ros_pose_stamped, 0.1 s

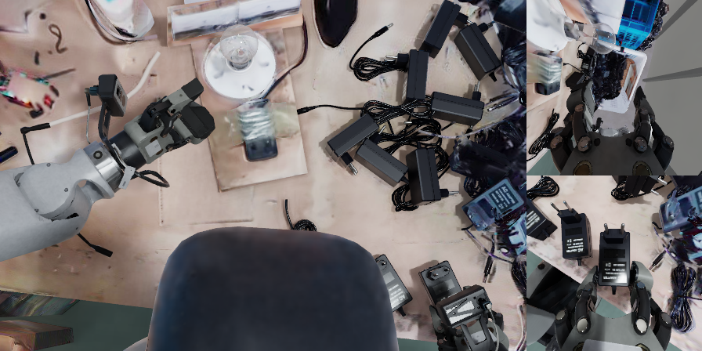R 183 -285 37, 64 38 -67, 50 -86 -1, 53. L 428 118 186, 68 -73 -8, 24 11 97, 68. Camera 142 0 1280, 17 2 -99, 10 -100 0
right_pose: {position: {x: 0.1830, y: -0.2852, z: 0.0374}, orientation: {x: -0.882, y: -0.236, z: -0.392, w: 0.109}}
right_gripper: {position: 0.0526}
left_pose: {position: {x: 0.4277, y: 0.1177, z: 0.1864}, orientation: {x: 0.647, y: 0.352, z: 0.165, w: 0.656}}
left_gripper: {position: 0.0677}

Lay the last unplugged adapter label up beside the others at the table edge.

right_pose: {position: {x: 0.1830, y: -0.2850, z: 0.0305}, orientation: {x: -0.882, y: -0.236, z: -0.392, w: 0.109}}
right_gripper: {position: 0.0119}
left_pose: {position: {x: 0.4278, y: 0.1178, z: 0.1865}, orientation: {x: 0.647, y: 0.351, z: 0.165, w: 0.656}}
left_gripper: {position: 0.0683}
